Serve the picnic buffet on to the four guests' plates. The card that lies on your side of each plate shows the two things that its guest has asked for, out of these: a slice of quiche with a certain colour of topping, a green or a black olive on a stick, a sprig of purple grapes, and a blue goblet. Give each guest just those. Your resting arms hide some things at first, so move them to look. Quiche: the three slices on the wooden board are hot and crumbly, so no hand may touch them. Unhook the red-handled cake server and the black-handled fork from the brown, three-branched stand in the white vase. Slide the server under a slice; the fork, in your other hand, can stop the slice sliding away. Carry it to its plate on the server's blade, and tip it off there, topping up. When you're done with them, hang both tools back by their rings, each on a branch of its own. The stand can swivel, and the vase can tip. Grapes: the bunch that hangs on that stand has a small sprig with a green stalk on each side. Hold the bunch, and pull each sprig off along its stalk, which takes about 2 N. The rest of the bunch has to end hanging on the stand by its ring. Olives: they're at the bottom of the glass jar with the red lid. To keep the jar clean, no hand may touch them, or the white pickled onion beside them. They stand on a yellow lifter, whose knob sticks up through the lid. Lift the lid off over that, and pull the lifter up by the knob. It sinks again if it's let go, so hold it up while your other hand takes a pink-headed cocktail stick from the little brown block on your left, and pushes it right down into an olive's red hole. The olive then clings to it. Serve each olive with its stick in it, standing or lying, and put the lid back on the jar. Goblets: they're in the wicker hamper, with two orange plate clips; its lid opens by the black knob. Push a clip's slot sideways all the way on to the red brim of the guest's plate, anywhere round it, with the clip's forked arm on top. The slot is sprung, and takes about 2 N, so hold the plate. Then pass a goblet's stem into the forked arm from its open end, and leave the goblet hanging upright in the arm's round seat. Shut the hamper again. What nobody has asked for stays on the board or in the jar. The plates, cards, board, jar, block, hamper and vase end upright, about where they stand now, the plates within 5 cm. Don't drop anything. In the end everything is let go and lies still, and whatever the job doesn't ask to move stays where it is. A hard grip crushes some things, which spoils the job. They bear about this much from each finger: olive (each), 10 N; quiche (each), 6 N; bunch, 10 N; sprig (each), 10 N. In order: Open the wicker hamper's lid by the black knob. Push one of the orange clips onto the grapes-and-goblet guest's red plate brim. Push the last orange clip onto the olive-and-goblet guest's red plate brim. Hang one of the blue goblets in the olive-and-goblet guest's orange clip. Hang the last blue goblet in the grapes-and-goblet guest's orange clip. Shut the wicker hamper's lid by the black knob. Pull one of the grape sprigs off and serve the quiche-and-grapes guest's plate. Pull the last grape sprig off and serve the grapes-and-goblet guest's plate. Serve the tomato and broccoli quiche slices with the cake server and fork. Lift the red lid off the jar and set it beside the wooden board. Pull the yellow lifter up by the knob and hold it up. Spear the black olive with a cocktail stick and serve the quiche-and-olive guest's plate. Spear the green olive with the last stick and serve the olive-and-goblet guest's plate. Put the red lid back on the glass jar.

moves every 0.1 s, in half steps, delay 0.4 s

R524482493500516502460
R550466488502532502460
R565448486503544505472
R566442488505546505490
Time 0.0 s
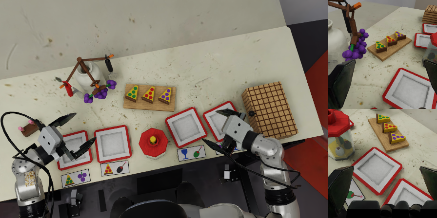C573 R527703305424548543545492589082e567691240 L445700303573522565567501425082e425698231

R563450491503546505500
R561460493503546503500
R555478500503546503500
R550490505501548504500
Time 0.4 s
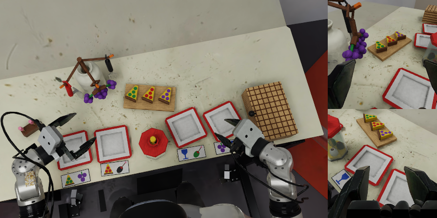C573 R535699303433548557561493579042e567690234 L445700303573522565567501425082e425698231

R542504513499546504500
R537510516499546504500
R535520520499546504500
R532528521499548504500e483526511
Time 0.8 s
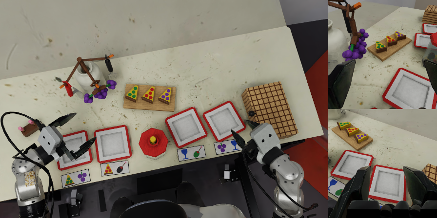C573 R545692303450544575581493558040e565690229 L445700303573522565567501425082e425698231

R527536524497546503500e480528516
R523540526497544505500
R521540527499544506500
R521544527497544503500
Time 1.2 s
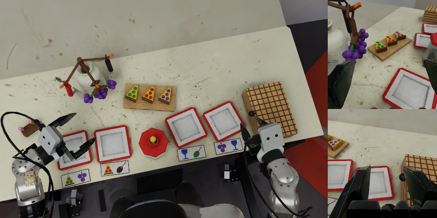C573 R552694306473542587594495532040e562695231 L445700303572522565567501425082e425698231

R523544527498544502500
R521540525496542501500
R515532516496530501500
R504526499496528499500e476514505
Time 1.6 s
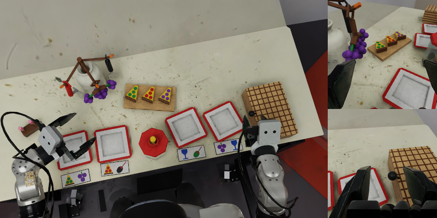C573 R556699312496541591600499505040e557701235 L445700303572522565567501425082e425698231

R499522487498528500500e473514494
R490516488502524502500
R483510492502510500500
R483506494
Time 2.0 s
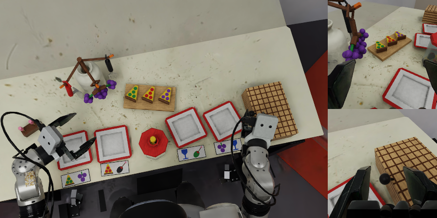C573 R560705316517541589598501481040e551707241 L445700303572522565567501425082e425698231

R485506493
R483506492
R483504494
R486502497
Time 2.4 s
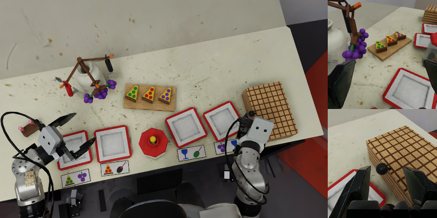C573 R560708314528543586595501469040e547709239 L445700303572522565567501425082e425698231

R490500500e506496491
R489498502e507496495
R489498502
R491498502
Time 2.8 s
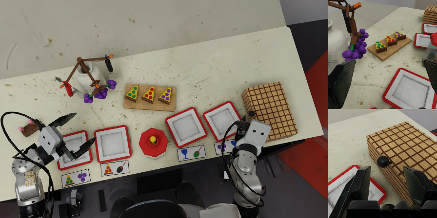C573 R559710312529542586595501468040e546709236 L445700303572522565567501425082e425698231

R493500503
R494500501
R496500501
hold
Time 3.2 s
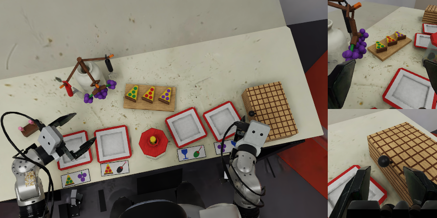C573 R559710312528542586595501468040e546708235 L445700303572522565567501425082e425698231

hold
hold
R501500504
R502504511
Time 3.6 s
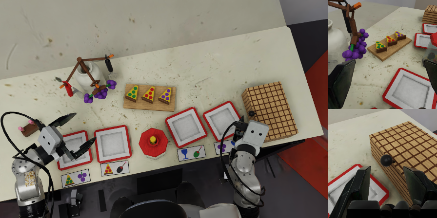C573 R558710312527542587595501470040e547708235 L445700303572522565567501425082e425698231

R503506515
R507510516500502500500
R507508516
R506506511
R504506511
R503508513
R505508515e510496508
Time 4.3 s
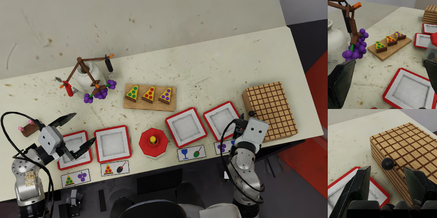C573 R558711315528541587595501469040e547708237 L445700303572522565567501425082e425698231

R507508516e512494509
R504508517500502502500
R504508511
R501504506
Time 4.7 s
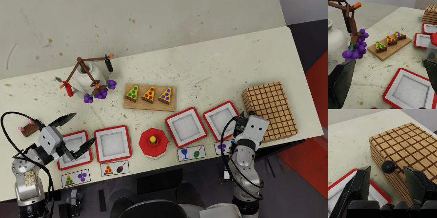C573 R559712316528541587595501469040e547708238 L445700303572522565567501425082e425698231

hold
hold
hold
hold
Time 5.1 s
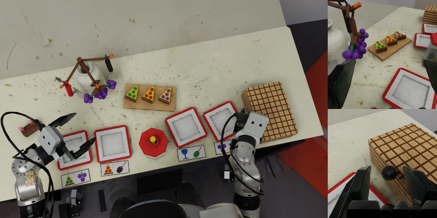C573 R560713319528542586595501468040e548708240 L445700303572522565567501425082e425698231

R502500500502500500495
R502500500502500500495
R500500500500500500494
R500502498498500500494
R500502498498500500494
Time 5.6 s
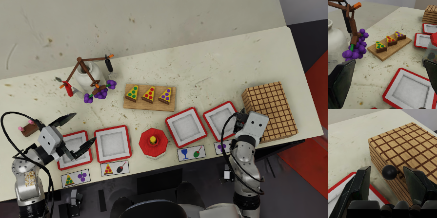C573 R560713319528542586595501468039e548708240 L445700303572522565567501425082e425698231

R500498500500500500494
R500498500500500500494
R500498500502500500494
R500498500502500500494
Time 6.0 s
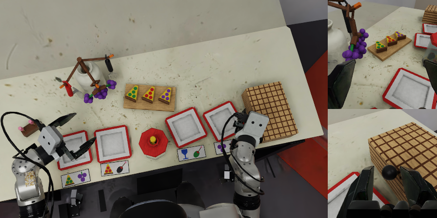C573 R560713319528542586595501469031e548708240 L445700303572522565567501425082e425698231

R500498500502500500494
R500500500500500500494
R500500500500500500494
R498500500500500500494
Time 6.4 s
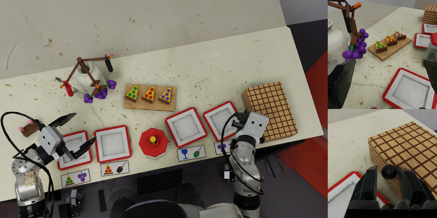C573 R560713319528542586595501468022e548708240 L445700303572522565567501425082e425698231

R498500500500500500495
R498500500500500500495
R518466504500500500507
R535430510
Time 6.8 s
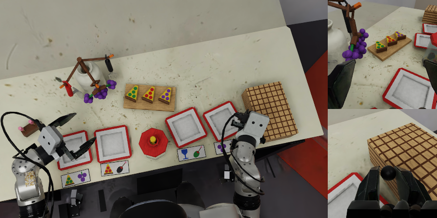C573 R560713319529541586595501468018e548708240 L445700303572522565567501425082e425698231

R559410513
R571416512
R577438513
R579454513
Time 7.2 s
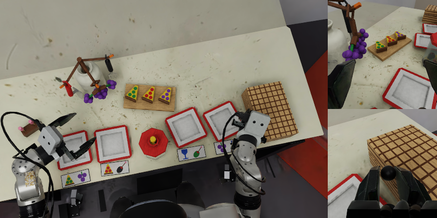C573 R561710319529541587595501468018e550707242 L445700303572522565567501425082e425698231

R569466511
R573478514
R581482516e539452490
R579486515
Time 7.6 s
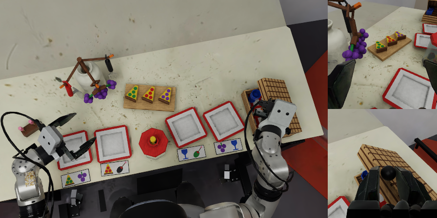C573 R573696322529540587595499469018e558701251 L445700303572522565567501425082e425698231

R571496514
R563504512
R555508510
R545508508
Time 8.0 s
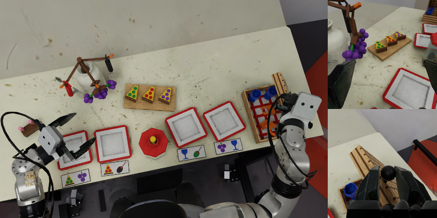C573 R584691325528541587595500469018e565693251 L445700303572522565567501425082e425698231

R536506506
R530508504498500500500
R524506503
R522506503
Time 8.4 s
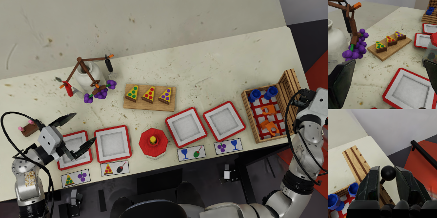C573 R594691327529541587595501468018e568688251 L445700303572522565567501425082e425698231

R520506500
R520506502
R520506502
R515504499
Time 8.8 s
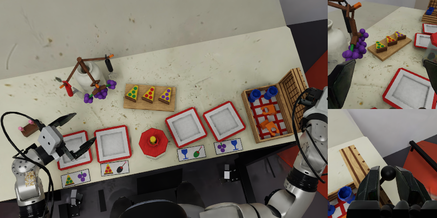C573 R598692328529541587595500468018e569686251 L445700303572522565567501425082e425698231

R509502498
R504500499
R504500499
R505500497
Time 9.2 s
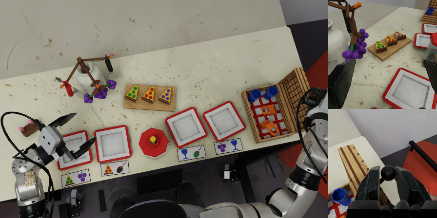C573 R601693329529541587595500468018e569685252 L445700303573522565567501425082e425698231

R505500497
R504500499
R504500499
hold
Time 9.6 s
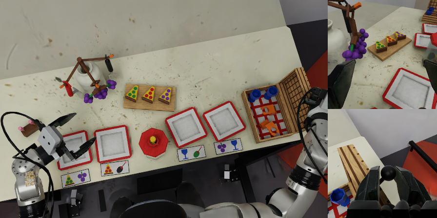C573 R601693329529541587595500468018e569685252 L445700303573522565567501425082e425698231

hold
hold
R500498498500500500522
R500498498500500500522
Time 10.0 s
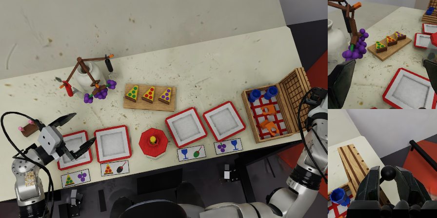C573 R602694329528541587595501469018e569685252 L445700303572522565567501425082e425698231

R500492502504500499514
R500492502
R500492502
R500496502
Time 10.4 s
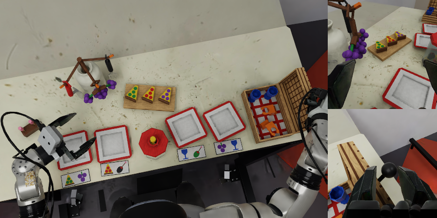C573 R602695329528543586595501468031e569685252 L445700303572522565567501425082e425698231

hold
R493486484498498500500 L520492519497502503460
R485474466496496499500 L540482540497504505460
R480464459494494501500 L553480548494504509460
